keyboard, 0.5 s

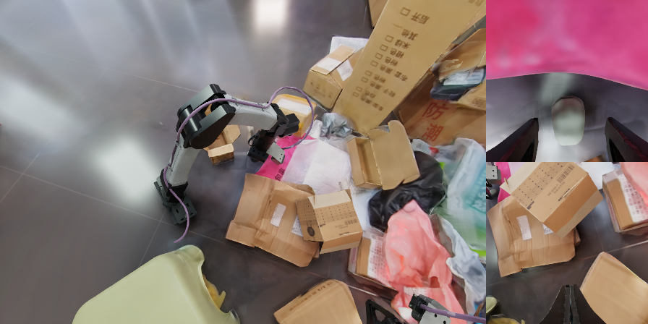R 253 518 -70, 4 79 61, 79 35 -50, 0. L 52 785 404, -20 98 3, -36 -4 -93, 48. Camera 810, 0 90 43, 100 0 0

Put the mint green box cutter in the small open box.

L> a2 f10 s1 x1
